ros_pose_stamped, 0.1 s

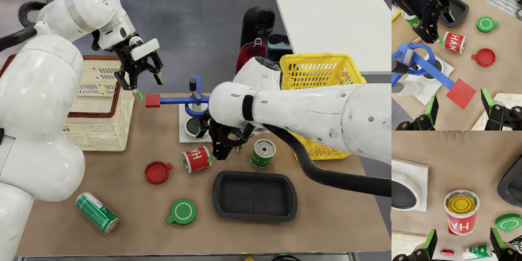R 453 -50 91, -15 41 -90, -94 -35 0, 88. L 588 111 211, -40 -41 -82, -72 69 1, 75. Camera -10 -4 864, 57 -2 -82, -2 -100 2
right_pose: {position: {x: 0.4528, y: -0.0498, z: 0.0911}, orientation: {x: -0.801, y: 0.556, z: 0.182, w: 0.129}}
right_gripper: {position: 0.0876}
left_pose: {position: {x: 0.5883, y: 0.1108, z: 0.2111}, orientation: {x: 0.375, y: -0.876, z: 0.116, w: 0.279}}
left_gripper: {position: 0.0751}

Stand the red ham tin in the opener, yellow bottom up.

right_pose: {position: {x: 0.4495, y: -0.0389, z: 0.0730}, orientation: {x: -0.800, y: 0.557, z: 0.181, w: 0.130}}
right_gripper: {position: 0.0871}
left_pose: {position: {x: 0.5883, y: 0.1107, z: 0.2112}, orientation: {x: 0.375, y: -0.876, z: 0.116, w: 0.279}}
left_gripper: {position: 0.0337}
